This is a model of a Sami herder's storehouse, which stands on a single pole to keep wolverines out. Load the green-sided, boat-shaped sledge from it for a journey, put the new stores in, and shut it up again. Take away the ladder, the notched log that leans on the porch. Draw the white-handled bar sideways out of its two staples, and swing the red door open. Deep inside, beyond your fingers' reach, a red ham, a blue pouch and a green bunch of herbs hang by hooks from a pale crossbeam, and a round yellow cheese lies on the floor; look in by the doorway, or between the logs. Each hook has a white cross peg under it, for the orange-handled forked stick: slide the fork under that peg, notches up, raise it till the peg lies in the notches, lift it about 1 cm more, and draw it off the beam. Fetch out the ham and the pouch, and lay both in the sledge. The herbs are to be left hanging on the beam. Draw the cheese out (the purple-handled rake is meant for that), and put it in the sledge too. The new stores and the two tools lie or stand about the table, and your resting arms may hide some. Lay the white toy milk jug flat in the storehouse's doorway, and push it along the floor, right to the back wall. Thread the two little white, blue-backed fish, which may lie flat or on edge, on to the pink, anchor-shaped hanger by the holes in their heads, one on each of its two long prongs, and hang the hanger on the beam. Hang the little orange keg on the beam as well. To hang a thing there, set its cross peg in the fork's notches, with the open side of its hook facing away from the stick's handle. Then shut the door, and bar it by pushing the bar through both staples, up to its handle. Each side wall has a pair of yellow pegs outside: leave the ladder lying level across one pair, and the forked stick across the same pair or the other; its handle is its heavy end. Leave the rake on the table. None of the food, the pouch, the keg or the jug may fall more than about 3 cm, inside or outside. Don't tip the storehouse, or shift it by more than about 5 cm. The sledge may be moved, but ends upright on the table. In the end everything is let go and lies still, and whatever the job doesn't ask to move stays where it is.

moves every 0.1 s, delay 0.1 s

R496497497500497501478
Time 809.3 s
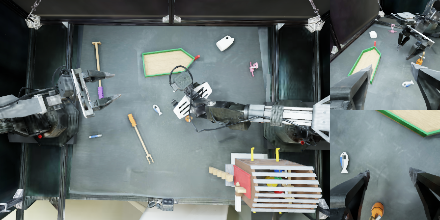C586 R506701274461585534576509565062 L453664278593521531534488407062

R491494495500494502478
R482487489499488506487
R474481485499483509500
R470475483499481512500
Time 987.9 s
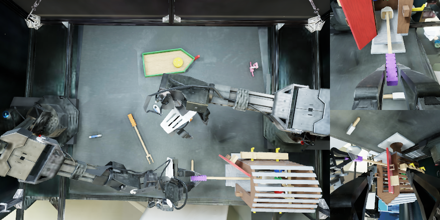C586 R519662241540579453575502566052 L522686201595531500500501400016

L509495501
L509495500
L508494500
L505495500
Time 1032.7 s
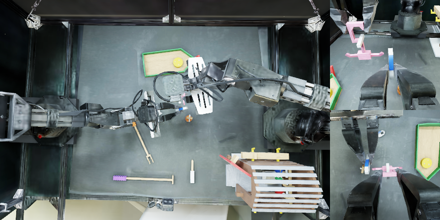C586 R507662271458590491483502598020 L505678260597519517518500402006

L501495500
L501495498
L500496498
L500496499
L501495499
L500496498
L501495498
L500495499
L500496499
L500496499
L500495499
L501495499
L501496499
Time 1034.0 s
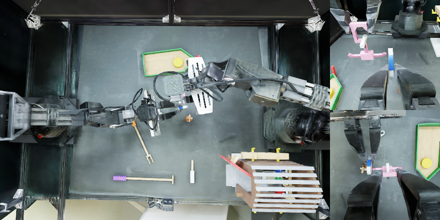C586 R507662271458590491483502598020 L505678261597519517518500402006

L500498498
L500498499
L501497499
L501497498
L500498499
L500498499
L500498499
L501497499
L501497499
L500498499
L500499499
L500497500
L499497501
L500497501
hold
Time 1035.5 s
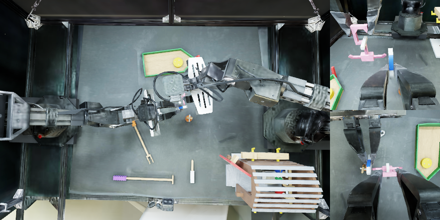C586 R507662271458590491483502598020 L505677261597518517518500402006

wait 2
L500499501
L499499502
L499499504
L498500506
L498501507
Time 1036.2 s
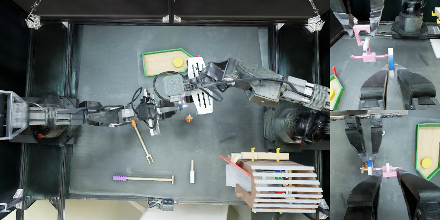C586 R507662271458590491483502598020 L505677262597518517518499402006

L498501507
L498502507
L498501508
L498501510
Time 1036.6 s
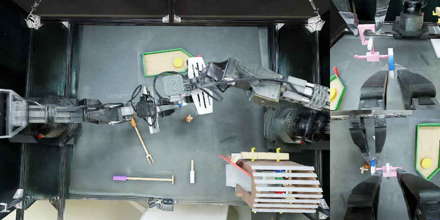C586 R507662271458590491483501598020 L505677263597518516517500401006

L498501511
L499500507
hold
hold
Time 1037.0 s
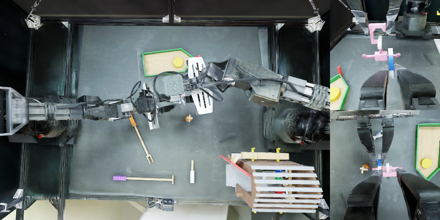C586 R507662271458590491483501598020 L504677267597518517518499402006

hold
hold
L500500499500500501514
L500500500500500501511
L500500499500500500508
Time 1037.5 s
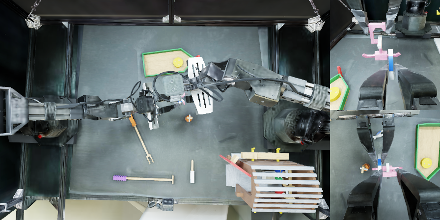C586 R507662271458590491483502598020 L504677267597519517518499402012

hold
hold
hold
hold
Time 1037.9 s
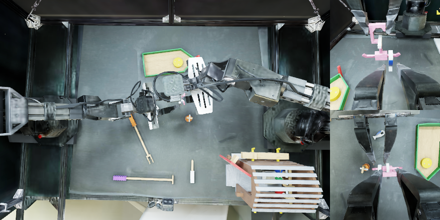C586 R507662271458590491483502598020 L504677267597519517518499402016

hold
L498499499
L495501499
L489499498
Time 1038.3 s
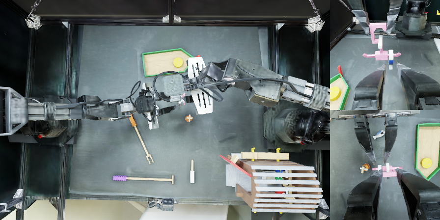C586 R507662271458590491483502598020 L504677267597518518518499402016

L485496497
L476494495
L469493493
L469494492496500501500
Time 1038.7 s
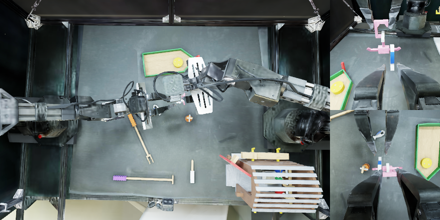C586 R507662271458590491483502598020 L497676266597518518519499402016

L472495492493500502500
R501500500500498500490 L481500493486499504500
R501500500500496500490 L487502494482499505500
R500500499500492500490 L492506495480498507500
